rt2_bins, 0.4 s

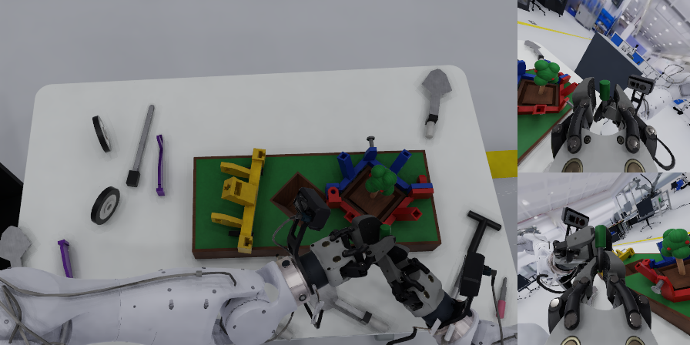R 332 -141 203, 68 65 34, 72 -49 -50, 8. L 356 -137 238, 39 -92 9, -76 -26 59, 29. Camera 139 72 1019, 39 -2 -92, -6 -100 0

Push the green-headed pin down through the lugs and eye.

0 128 128 128 128 128 128 255 119 152 133 127 133 129 167
